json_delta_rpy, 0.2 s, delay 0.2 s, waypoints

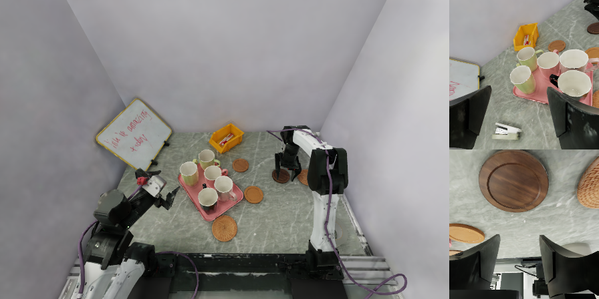R 368 -270 61, -11 1 -99, -15 -99 1, 62. L 219 219 268, 86 -50 -8, -50 -80 -34, 87. Camera -120 8 816, 66 2 -75, 1 -100 -1

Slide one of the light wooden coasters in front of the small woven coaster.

{"right": {"position": {"x": 11.0, "y": 57.5, "z": 3.8}, "rotation": {"roll": 0.3, "pitch": -11.6, "yaw": 7.8}, "grip": 0.70}, "left": {"position": {"x": -0.1, "y": -0.2, "z": 0.3}, "rotation": {"roll": -0.1, "pitch": 0.0, "yaw": 0.0}}}
